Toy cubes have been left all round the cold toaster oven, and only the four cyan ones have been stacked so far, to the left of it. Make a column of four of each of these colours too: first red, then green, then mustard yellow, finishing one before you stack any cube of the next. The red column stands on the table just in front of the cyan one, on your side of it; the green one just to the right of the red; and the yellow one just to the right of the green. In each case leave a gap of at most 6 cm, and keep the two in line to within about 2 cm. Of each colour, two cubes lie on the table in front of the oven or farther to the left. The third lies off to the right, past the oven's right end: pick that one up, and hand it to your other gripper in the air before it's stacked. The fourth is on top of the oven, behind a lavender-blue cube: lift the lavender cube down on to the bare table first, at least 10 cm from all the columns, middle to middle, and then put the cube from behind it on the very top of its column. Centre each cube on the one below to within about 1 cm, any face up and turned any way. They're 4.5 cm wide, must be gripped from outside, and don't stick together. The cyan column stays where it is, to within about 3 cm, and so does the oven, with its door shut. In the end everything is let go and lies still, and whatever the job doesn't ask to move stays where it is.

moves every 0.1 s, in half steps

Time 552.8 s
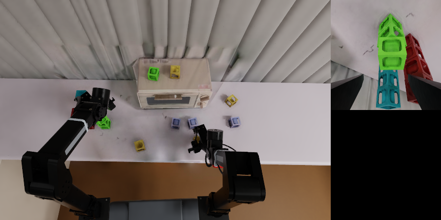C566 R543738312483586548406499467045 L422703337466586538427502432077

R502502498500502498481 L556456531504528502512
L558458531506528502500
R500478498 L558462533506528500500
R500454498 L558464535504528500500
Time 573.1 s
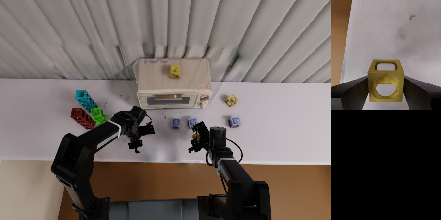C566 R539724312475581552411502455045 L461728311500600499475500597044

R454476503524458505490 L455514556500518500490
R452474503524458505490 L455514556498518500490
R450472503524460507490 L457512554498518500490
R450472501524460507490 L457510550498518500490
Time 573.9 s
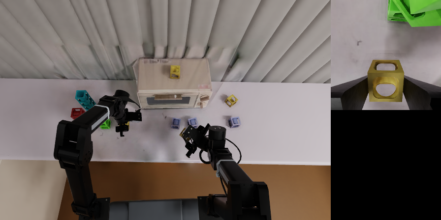C566 R523715313443563553442515420045 L446730331499600501490499600044

R458476502524460507490 L481512523496510498490
R460478500522462507490 L483514519496508498490
R464480498520466505490 L487520511496508498490
R470482498518470505490 L494522504496508498490
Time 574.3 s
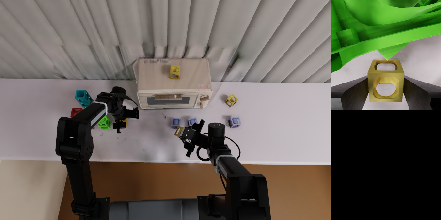C566 R517711314431555547459524412045 L442732335499600500495500600044

R480490497512480505490 L500518500498506498490
R482492497508484504490 L502516500
R482490497508482504490 L500518500
R482492497508484502490 L500518496
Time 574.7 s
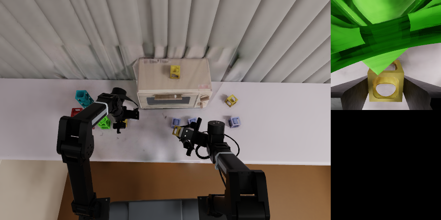C566 R514710315425551543468529410045 L442735335499600501496499600044

R482494495506484502490 L500518496
R482494495506484504490 L500520498
R482494495508484504490 L500520498
R484494493508484504490 L502520496
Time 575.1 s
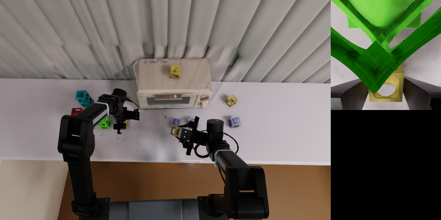C566 R512709315422548539475534409045 L442737335499600501497499600044

R488494495504488504490 L500514496
R492496496500494502490 L500510496
R494500494 L500506496
R496502494 L500506496
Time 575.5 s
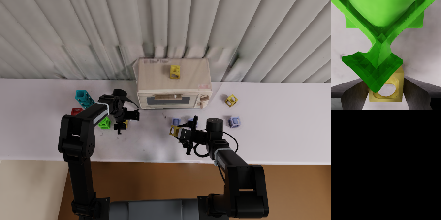C566 R511708315420547538478535409045 L442738335499600501497499600044

R498502494 L500506496
R498502494 L502506498
R498502496 L502504498
R498500496
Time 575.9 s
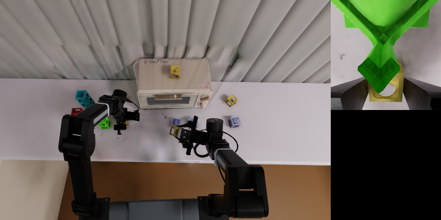C566 R511708314420547537478534409045 L443738335500600500497500600044

R498500496
hold
hold
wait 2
L500500500500500500520
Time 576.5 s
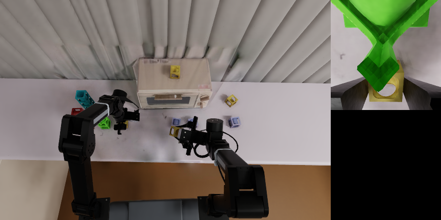C566 R511708314420547537478534409045 L443738335500600500497500600046

L500500500500500500520
L500500500500500500516
hold
hold
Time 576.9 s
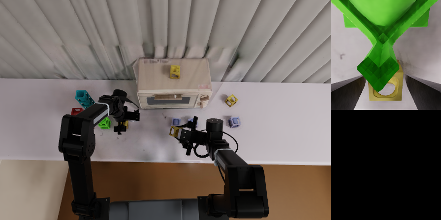C566 R511708314420547537478534409045 L443738335500600500497500600063

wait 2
L500476500
L500450500
L504440498498496496500
L508446494496492492500
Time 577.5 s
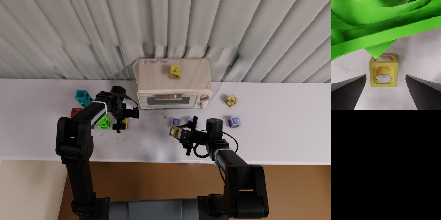C566 R511708314420547537478534409045 L443731335502600500496500600063

L527454477489484483521
L546454469485476477521
L558454465483472473512
L566458466482470471500
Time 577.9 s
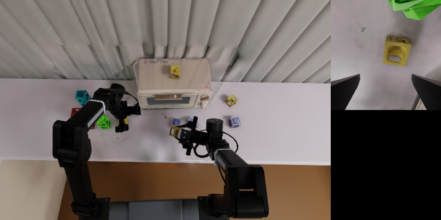C566 R511708314420547537478534409045 L451723331516598493484510598084

L566460468480470471500
L564462470480468471500
L564464470480468471500
L566464472480468471500
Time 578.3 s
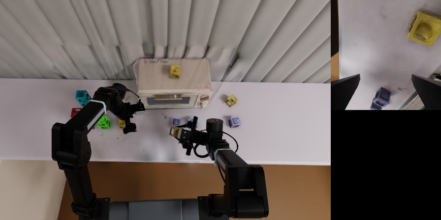C566 R511708314420547537478534409045 L461717326534593487471524593084

L566466474480470471500
L563466476480470471500
L565468478482470471500
L565468480482470471500
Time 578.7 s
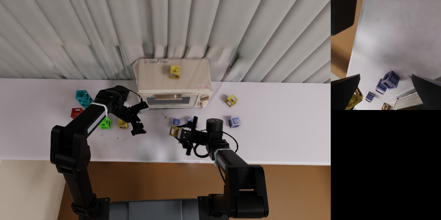C566 R511708314420547537478534409045 L472712321553583483460542582084

L567468482481470473500
L567468486479468473500
L569468486480468471500
L571470488482470471500
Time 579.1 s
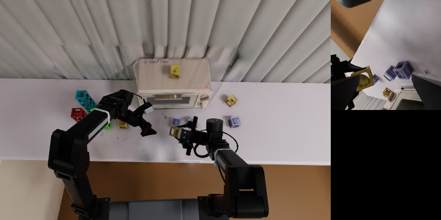C566 R511708314420547537478534409045 L486707316571569485455561565084

L571472490482470471500
L573472492482470471500
L568478496481470473500
L566482500481472473500
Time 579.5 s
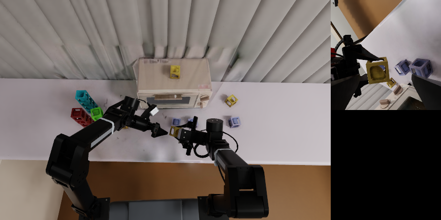C566 R511708314420547537478534409045 L498704313583554490456576548084

L556494505487478479500
L548500509493482484500
L539506510498490492500
L536510508500494496500
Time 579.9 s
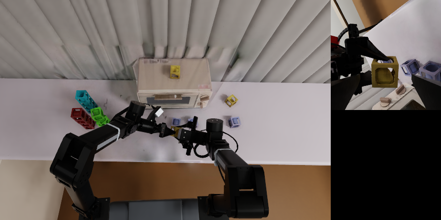C566 R511708314420547537478534409045 L506705312589546494459583539084

L530510508
L526510507
L516506507
L514504509
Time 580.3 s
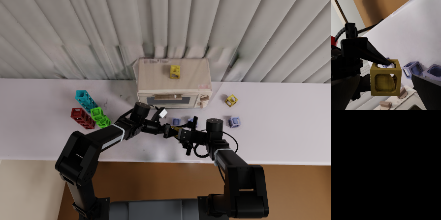C566 R511708314420547537478534409045 L510707312589546494460583538084

L514504509
L514506507
L514504507
L514504509
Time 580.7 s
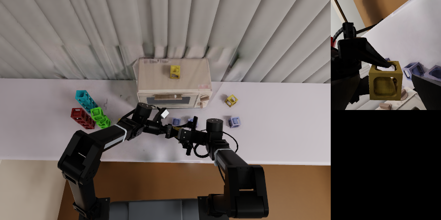C566 R511708314420547537478534409045 L512708312589546494460583538084

L514504509504498502460
L514504509504498502460
L510504507504498500460
L504502506504498500474
